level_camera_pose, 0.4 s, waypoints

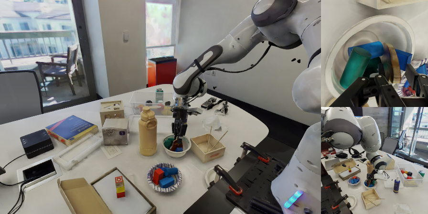R 101 564 689, -6 85 -53, 31 -49 -82, 38. Camera 648, 1 47 88, 100 -2 0
R525641422494585447531451418038

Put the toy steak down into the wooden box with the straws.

R525642423493586450531454417038
